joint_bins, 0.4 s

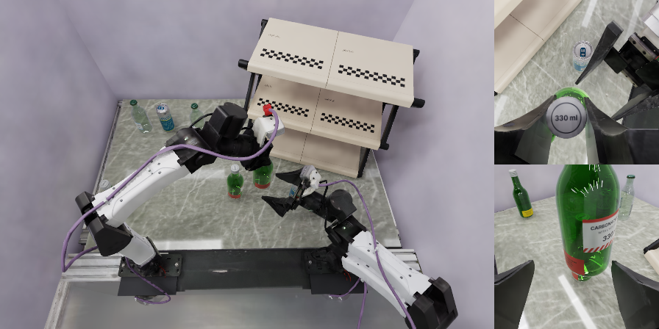R joints 34 33 11 28 -26 5, 187 -88 217, 50 86 9, 86 -50 -3, 86. L joints -52 88 97 -42 17 9, 226 -61 323, 27 -82 -51, -95 -32 1, 31. Camera -173 13 949, 51 -3 -86, -2 -100 2

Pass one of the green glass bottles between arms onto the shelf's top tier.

146 184 148 162 147 124 255 128 129 132 122 128 128 0
